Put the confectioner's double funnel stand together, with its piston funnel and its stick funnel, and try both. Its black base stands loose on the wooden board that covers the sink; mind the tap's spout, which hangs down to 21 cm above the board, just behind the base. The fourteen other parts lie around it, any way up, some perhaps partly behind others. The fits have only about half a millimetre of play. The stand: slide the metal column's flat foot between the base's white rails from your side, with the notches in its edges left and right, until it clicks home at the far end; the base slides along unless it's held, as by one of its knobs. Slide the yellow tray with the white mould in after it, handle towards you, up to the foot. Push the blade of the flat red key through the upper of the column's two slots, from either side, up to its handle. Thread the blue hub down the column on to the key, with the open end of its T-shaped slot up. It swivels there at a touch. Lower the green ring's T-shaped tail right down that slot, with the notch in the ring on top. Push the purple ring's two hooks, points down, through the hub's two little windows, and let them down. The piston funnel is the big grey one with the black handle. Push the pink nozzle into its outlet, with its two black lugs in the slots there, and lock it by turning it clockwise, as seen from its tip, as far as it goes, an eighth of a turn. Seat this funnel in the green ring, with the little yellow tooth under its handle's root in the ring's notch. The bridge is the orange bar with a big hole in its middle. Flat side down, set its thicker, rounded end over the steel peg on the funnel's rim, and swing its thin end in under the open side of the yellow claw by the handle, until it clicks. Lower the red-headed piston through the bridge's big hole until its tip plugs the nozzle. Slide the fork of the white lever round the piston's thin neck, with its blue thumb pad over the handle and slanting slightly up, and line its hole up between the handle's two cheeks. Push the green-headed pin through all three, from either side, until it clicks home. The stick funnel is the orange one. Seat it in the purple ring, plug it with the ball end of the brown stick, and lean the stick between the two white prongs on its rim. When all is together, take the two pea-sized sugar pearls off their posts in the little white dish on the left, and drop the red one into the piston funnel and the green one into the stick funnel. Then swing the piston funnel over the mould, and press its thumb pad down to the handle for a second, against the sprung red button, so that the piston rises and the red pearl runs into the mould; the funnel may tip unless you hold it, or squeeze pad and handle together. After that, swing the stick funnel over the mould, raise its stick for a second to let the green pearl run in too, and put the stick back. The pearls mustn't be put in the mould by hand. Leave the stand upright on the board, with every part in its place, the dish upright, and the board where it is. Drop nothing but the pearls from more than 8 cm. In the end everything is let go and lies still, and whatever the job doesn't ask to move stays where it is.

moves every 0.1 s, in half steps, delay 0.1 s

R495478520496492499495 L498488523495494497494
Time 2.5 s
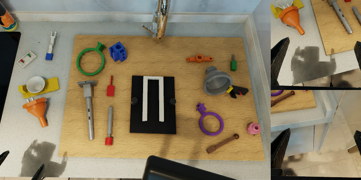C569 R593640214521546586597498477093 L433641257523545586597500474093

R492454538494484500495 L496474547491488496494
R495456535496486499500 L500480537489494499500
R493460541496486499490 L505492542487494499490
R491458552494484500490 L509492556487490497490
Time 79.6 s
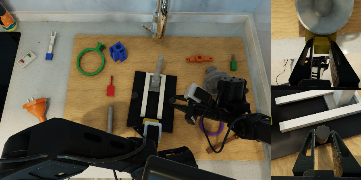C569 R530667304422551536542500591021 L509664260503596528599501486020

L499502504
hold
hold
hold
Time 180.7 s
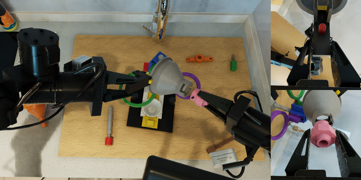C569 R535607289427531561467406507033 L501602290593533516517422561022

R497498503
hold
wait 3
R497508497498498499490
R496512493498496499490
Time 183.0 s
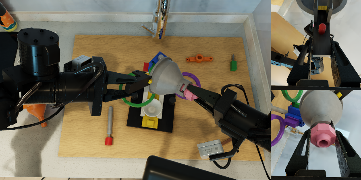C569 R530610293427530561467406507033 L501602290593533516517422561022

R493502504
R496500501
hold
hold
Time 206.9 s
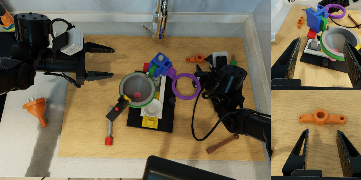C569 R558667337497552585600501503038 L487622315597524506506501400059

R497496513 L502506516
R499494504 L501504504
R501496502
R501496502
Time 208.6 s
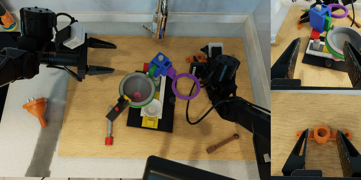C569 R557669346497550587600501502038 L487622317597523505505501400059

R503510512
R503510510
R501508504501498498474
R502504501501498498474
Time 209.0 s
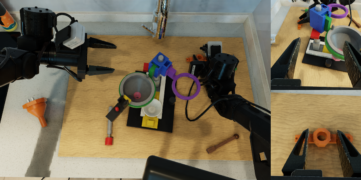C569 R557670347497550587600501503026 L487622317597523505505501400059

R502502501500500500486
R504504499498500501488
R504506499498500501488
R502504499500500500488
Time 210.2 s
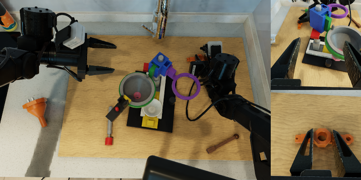C569 R558669347498551586600500503025 L487622317597523505505501400059

R495400491502496501490
R494380477504492501490
R492380465502488501490
R483384453501486502490
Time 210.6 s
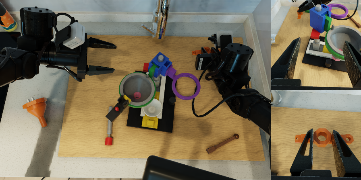C569 R558649343494550586600500506025 L487622317597523505505501400059

R480386449502486499490
R468392444502484499490
R461398440500482500490
R448406438500480500490
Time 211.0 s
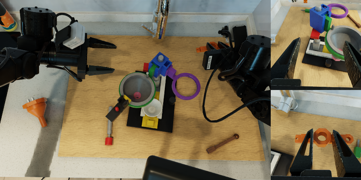C569 R554629333486550586599500516025 L487622317597523505505501400059

R441410437502480499490
R429420437502480501490
R419426439502480501490
R420450449502480499490
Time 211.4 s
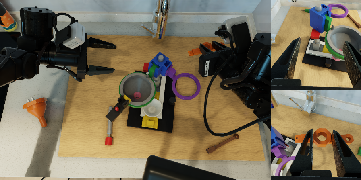C569 R541613322475549583596499529025 L487622317597523505505501400059

R426466458502484499490
R432474465501486502490
R454482477501490502490
R453486480502492501490
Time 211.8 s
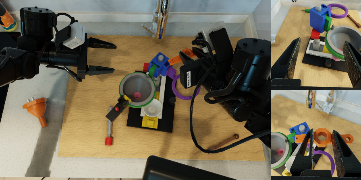C569 R528609315466549581592500539025 L487622317597523505505501400059

R440492477502490499490
R421494470500486500490
R449494481500490500490
R450498485502492501490
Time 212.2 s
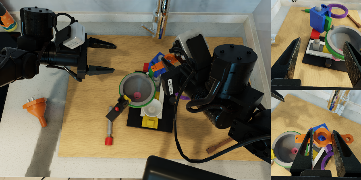C569 R516609310462550578590499544025 L487622317597523505505501400059

R442506485502492501490
R423510477502488501490
R450510485500492500490
R460514490501496502490
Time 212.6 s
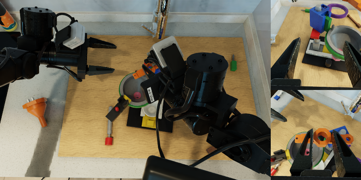C569 R505613307458550576587498550025 L487622317597523505505501400059

R465520493502496501490
R460526490
R467528486
R481524491500496500490
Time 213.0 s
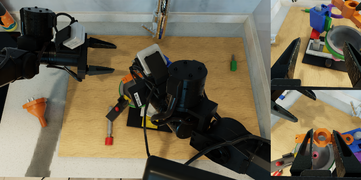C569 R500617306457549576586498551025 L487622317597523505505501400059

R491520496
R494518500
R496516501
R498510499
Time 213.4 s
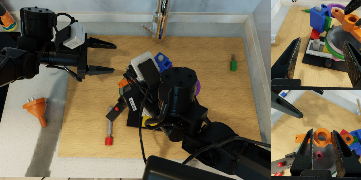C569 R499621306456549575586498551025 L487622317597523505505501400059

R499508498
R498508499
R499506498
R498508499499498498490
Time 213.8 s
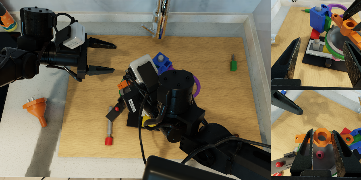C569 R499623306456549575586498551025 L487622317597523505505501400059

R498510501
R498508501
hold
hold
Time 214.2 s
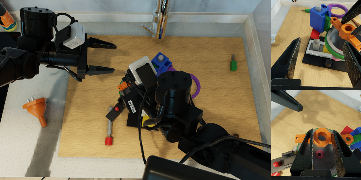C569 R498625306456550575586498552025 L487622317597523505505501400059

R499496498
R499496498
hold
hold
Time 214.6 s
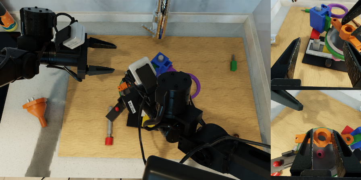C569 R498625306456550575585498552025 L487622317597523505505501400059

hold
R502492499502500501490
R506486500505500503490
R506486500
R506488500503500503490
R506490500503500503490
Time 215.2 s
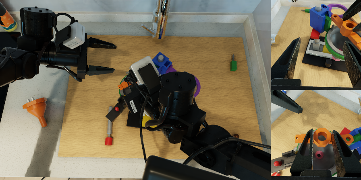C569 R499623306455547576585498552025 L487622317597523505505501400059

R504500501
R502510499
R497516497
R497518497499498498490
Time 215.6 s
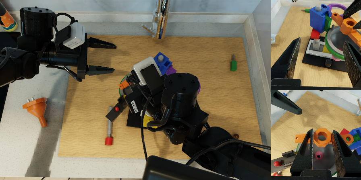C569 R499623305454545577585498552025 L487622317597523505505501400059

R498516499
R498518499
R498520501
R500518500
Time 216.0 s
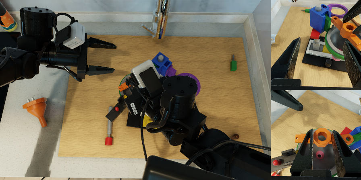C569 R499625305454545576585498553025 L487622317597523505505501400059

R500516500
R500516500
R500518500
R502516501
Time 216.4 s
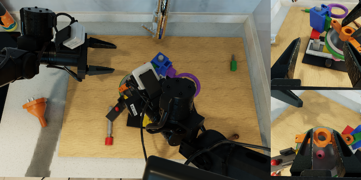C569 R499627305454545576585498553025 L487622317597523505505501400059

R500518500
R501518502
R500516500
R500510500
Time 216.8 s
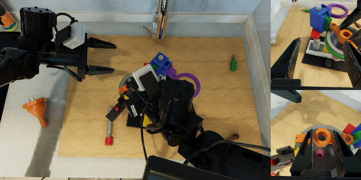C569 R499630305454545576585498553025 L487622317597523505505501400059

R500504500
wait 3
R501508502496500499490
R501514502494500500490
R501512502
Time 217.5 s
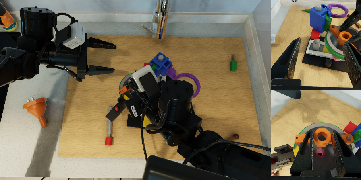C569 R499630306454546576585499553025 L487622317597523505505501400059

R501512502
R502512499
R502512499
R502512499
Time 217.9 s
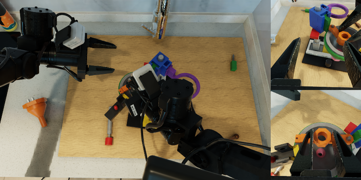C569 R499630306453546576585499553025 L487622317597523505505501400059

R502512499
R502510499
R499510498
R499510498
R499508498
R499508498
R499508498
R501508498
R498506499499504496490
R496504499501506496490
R499506496501498496490
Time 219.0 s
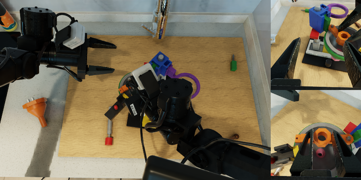C569 R499631306456547577586498551025 L487622317597523505505501400059

R503506495499490496490
R507504496499488498490
R507504494499488498490
R507504494499488498490
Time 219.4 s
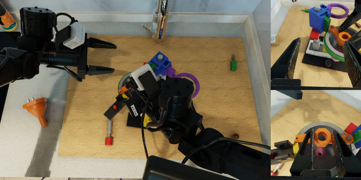C569 R499631306451546573582497557025 L487622317597523505505501400059

R507504494499488496490
R509504494499490496490
R507504494498490499490
R507502496499488498490
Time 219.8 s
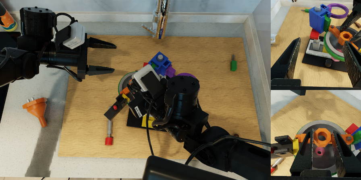C569 R499631305445547569577497563025 L487622317597523505505501400059

R508500498499488498490
R508500498499490498490
R508500498499490498490
R507500496499488498490
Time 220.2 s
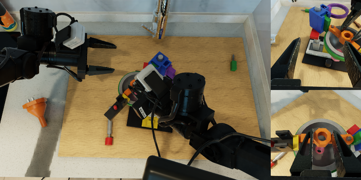C569 R500631304440547564572497570025 L487622317597523505505501400059

R507500496499488498490
R508500498499490498490
R506500498499490498490
R504504499499488498490
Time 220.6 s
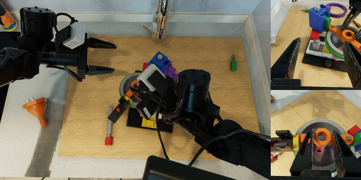C569 R501631303435548559566497575025 L487622317597523505505501400059

R501506498501486498490
R502506499501488498490
R500506500499488498490
R501506502499488498490
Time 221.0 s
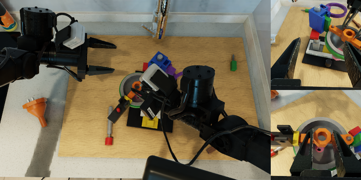C569 R501631303430549552559497581025 L487622317597523505505501400059

R499506502501488498490
R497506503502492499490
R497506503
R496506501
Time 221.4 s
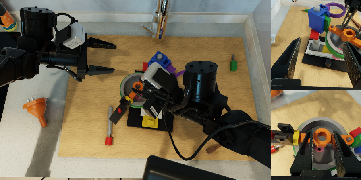C569 R501631303428549549555498583025 L487622317597523505505501400059

R496506501
R496506501
R496506501
R496506501
R496506501
R500500500500500500490
R502492499499502502490
R502494501499502502518
R502494499501500502518
